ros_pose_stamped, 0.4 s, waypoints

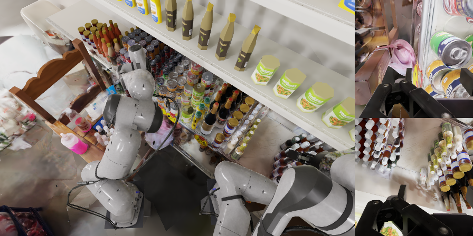R 38 -431 664, 42 -22 -88, 38 93 -5, 89. L 667 168 253, 1 -8 -100, 78 -63 6, 74. Camera -127 13 1275, 48 -3 -88, -4 -100 1
right_pose: {position: {x: 0.0384, y: -0.4313, z: 0.6640}, orientation: {x: 0.180, y: 0.953, z: -0.069, w: 0.232}}
right_gripper: {position: 0.0888}
left_pose: {position: {x: 0.6668, y: 0.1684, z: 0.2528}, orientation: {x: 0.902, y: 0.429, z: -0.014, w: 0.040}}
left_gripper: {position: 0.0737}

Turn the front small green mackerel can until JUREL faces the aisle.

right_pose: {position: {x: 0.0385, y: -0.4311, z: 0.6641}, orientation: {x: 0.181, y: 0.953, z: -0.070, w: 0.231}}
left_pose: {position: {x: 0.7122, y: 0.1504, z: 0.2321}, orientation: {x: 0.932, y: 0.362, z: -0.016, w: -0.027}}
left_gripper: {position: 0.0739}
